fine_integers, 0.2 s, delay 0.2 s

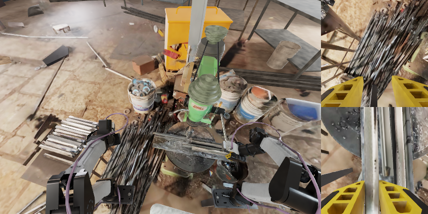R 206 -314 112, 12 44 -89, 98 -17 4, 18. L 269 358 119, 44 12 -89, 27 -96 0, 40. Camera -67 71 870, 62 1 -78, 3 -100 1
20587,-31419,11249,-21479,-18188,-5608,1784,26897,35791,11933,-29656,-4100,-7107,3952

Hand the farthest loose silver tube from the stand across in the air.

20968,-31955,11370,-20721,-17883,-5404,0,24661,48965,11441,-26498,-10999,-6799,4030
